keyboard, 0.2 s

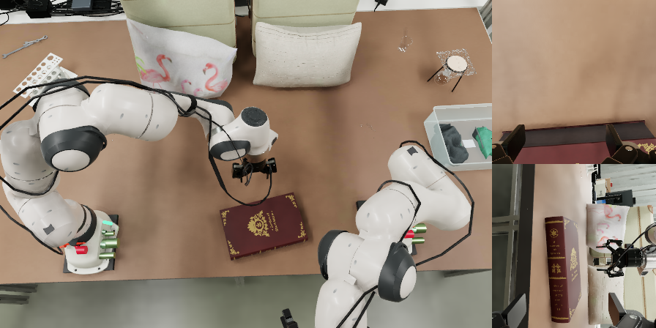R 110 1143 -5, -31 21 93, -1 -98 21, 88. L 23 1149 428, 1 99 -13, 99 1 14, 88. Camera 1257, 0 92 39, 100 1 0

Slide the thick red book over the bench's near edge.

R> a3 f21 w7 i3 L> f40 s7 i2
